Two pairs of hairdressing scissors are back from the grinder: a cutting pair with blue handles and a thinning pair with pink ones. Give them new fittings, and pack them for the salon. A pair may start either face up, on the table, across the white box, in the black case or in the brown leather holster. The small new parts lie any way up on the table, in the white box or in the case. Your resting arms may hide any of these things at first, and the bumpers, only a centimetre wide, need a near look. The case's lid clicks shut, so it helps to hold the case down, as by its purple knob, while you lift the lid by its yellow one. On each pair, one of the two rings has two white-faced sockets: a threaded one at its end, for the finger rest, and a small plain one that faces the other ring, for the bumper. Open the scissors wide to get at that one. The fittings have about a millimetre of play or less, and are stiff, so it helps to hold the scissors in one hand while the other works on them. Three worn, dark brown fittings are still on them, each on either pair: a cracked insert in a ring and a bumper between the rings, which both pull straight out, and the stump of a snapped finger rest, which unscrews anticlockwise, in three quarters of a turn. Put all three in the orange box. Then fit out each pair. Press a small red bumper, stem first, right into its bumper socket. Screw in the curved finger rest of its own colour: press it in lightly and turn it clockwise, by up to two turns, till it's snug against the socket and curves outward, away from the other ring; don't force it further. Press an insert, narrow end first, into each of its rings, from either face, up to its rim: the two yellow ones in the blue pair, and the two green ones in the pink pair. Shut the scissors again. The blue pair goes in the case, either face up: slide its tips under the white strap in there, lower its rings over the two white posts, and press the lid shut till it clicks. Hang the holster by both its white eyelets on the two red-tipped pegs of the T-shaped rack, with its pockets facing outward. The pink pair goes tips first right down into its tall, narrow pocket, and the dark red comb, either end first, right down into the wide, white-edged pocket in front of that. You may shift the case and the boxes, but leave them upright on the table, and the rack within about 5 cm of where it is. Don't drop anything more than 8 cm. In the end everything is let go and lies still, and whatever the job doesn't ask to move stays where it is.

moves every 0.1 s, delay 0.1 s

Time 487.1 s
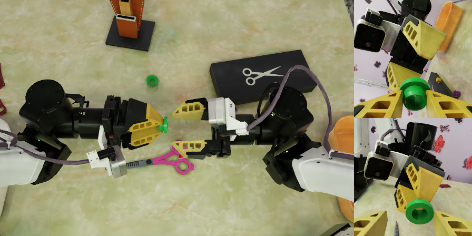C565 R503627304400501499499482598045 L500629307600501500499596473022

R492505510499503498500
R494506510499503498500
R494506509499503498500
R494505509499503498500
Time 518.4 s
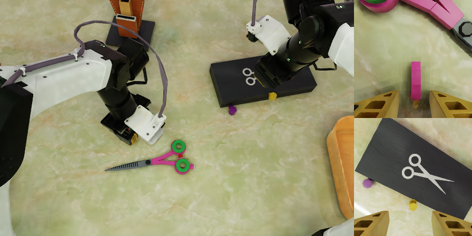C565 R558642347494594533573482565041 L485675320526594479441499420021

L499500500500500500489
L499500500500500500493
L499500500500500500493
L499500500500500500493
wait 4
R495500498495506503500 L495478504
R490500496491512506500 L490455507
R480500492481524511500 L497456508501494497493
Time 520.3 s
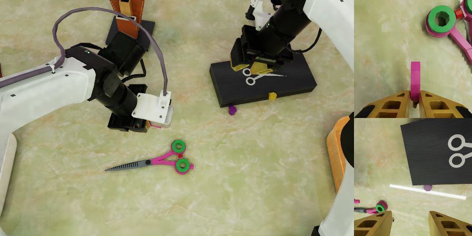C565 R541641345470595497595530497035 L491665324542591501484508402009

R457501473455545521495 L544455529512461477493
R457501475456544521495 L538457529512465479493
R458504476455543520500 L531459528512469481493
R460503481459540519500 L521463525510478485493
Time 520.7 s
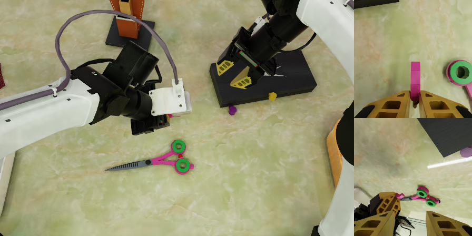C565 R531642339447583483576538448029 L502660326550584521518513403009

R460495487465538519500 L515467522509486488493
R466488492474531516500 L511469518509492490493
R471483496480525514500 L510470515509495491493
R478483500488516511500 L510471513509497492493
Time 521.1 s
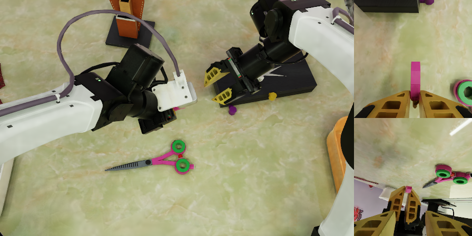C565 R523645335430569481547524415028 L504659329551581529532514406009

R485489499491509508500 L510472512509498493493
R489492497493505505500 L509475510508499493493
R491494495494502504500 L507481507506500495493
R492495493494501503500 L505489505504500497493
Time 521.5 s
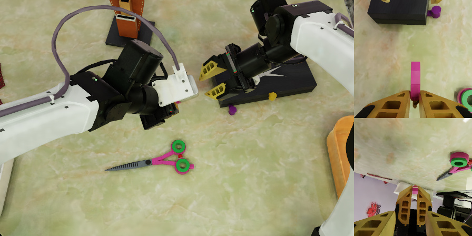C565 R520643336424564485536522410028 L505653332554576535535518408009

R493495492495500503500 L503496502
R494496493496500502500 L502499501
R497497495497500501500
R499498497
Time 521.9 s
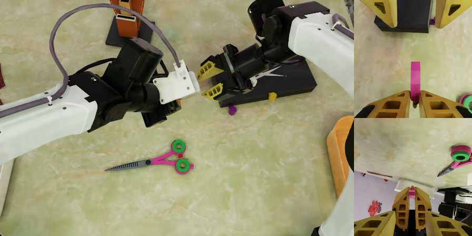C565 R518642335423561484536520409028 L506652332555575537535519408009

R500498498
R501499498
R501499498
hold
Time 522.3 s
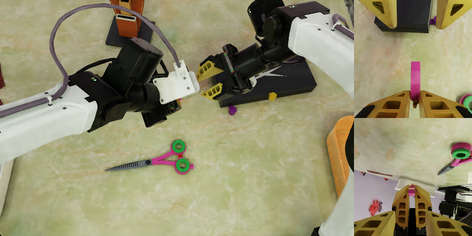C565 R518642335422561483535520409028 L506652332555575537535519408009

hold
R501501498
hold
hold
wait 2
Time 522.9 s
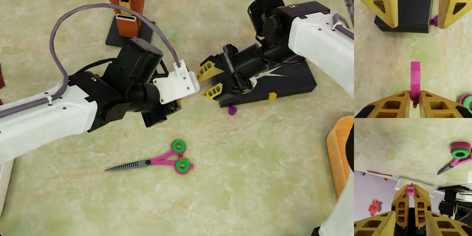C565 R518642335423561483535520408028 L506652332555575537535519408009

hold
hold
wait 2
R493505499
R487508499501500501500
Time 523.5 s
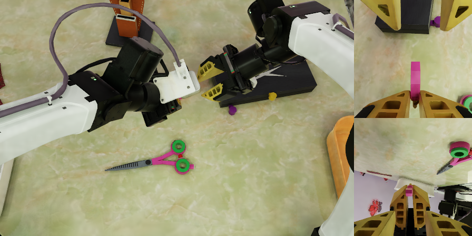C565 R518642334423561483535519408028 L506651333555575537535519408009

R483510499 L499502499
R483508504504501502500
R486505508505501502500
R490501511505502502500
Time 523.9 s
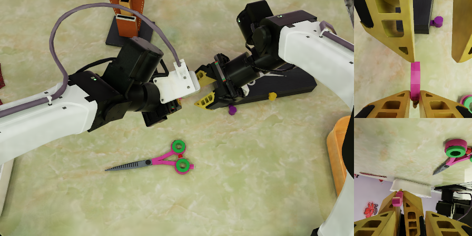C565 R514646331423561479537516408028 L506651333555575537535519408009

R491501511505502502500
R491503510505501502500
R490504508505501502500
R489504508505501502500
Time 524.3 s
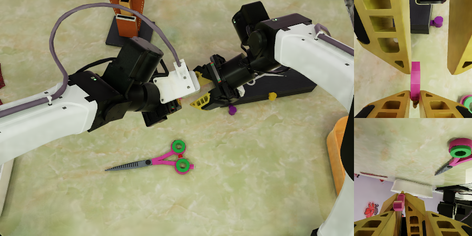C565 R512646331423561480537516408028 L506651333555575537535519408009

R490504508504501502500
R492503508504501502500
R494503508504501502500 L502499500
R496503508503501501500 L502499500
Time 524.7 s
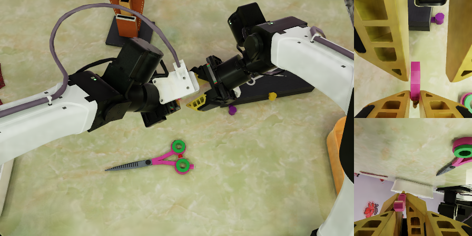C565 R510647331423560481536517409028 L506652332554576537535519408009

R496502508503501501500 L502499500
R497501508503501501500 L502499500
R497501507503501501500
R498502506
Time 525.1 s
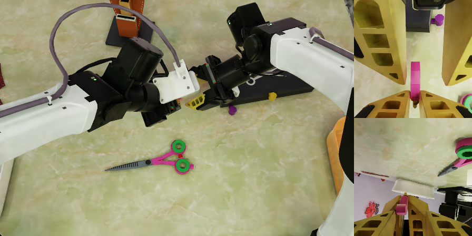C565 R510647332422560482536519409028 L506651333555575537535519408009

R499502504
R500502501
R500503500
R500503499
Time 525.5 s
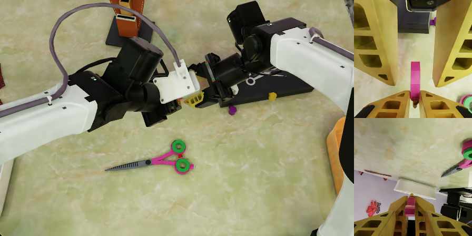C565 R509646333421560484535521409028 L506651332555575537535519408009

R500503499
R501503499
R501502499
R501502500
R501502500
R501502500
R501502500
R501503500
R501505501
R501505501
R501505501
R501504501
R501504501
R501503501
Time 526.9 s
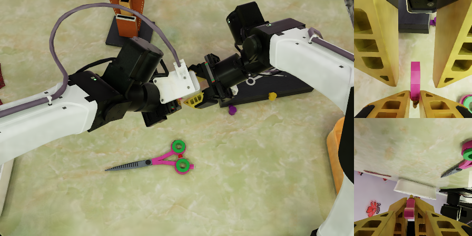C565 R509647333421560483535521409028 L506651332555575537535519408009

R501502501
hold
hold
hold
R501500501501500500471
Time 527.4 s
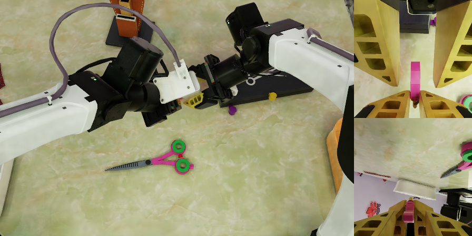C565 R509648333422560483535520409028 L506651332555575537535519408009

R501500500501500500471
R500500500500500500489
R500500499500499500493
R500500500500499500493
